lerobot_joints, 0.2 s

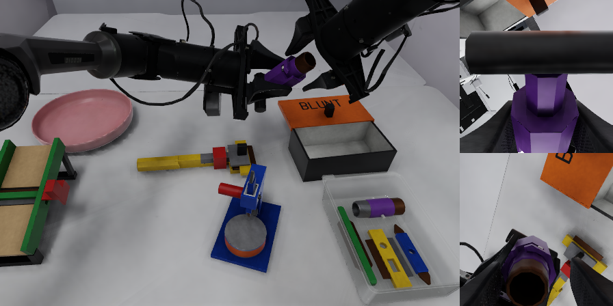R joints 17 98 -72 19 29 60, 438 -151 202, 57 34 -75, -64 -39 -66, 54. L joints -23 147 -118 -90 58 -40, 461 -124 171, 5 -97 -22, 88 -6 47, 42. Camera -2 -16 427, 74 -4 -67, -5 -100 0
{"right_j1.pos": 16.6, "right_j2.pos": 98.5, "right_j3.pos": -71.6, "right_j4.pos": 19.3, "right_j5.pos": 28.8, "right_j6.pos": 60.1, "right_grip.pos": 54, "left_j1.pos": -23.1, "left_j2.pos": 146.5, "left_j3.pos": -118.5, "left_j4.pos": -89.7, "left_j5.pos": 58.3, "left_j6.pos": -40.3, "left_grip.pos": 42}

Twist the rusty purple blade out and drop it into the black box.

{"right_j1.pos": 16.5, "right_j2.pos": 98.6, "right_j3.pos": -72.3, "right_j4.pos": 20.3, "right_j5.pos": 28.8, "right_j6.pos": 59.7, "right_grip.pos": 55, "left_j1.pos": -23.1, "left_j2.pos": 146.5, "left_j3.pos": -118.5, "left_j4.pos": -89.7, "left_j5.pos": 58.3, "left_j6.pos": -40.3, "left_grip.pos": 0}
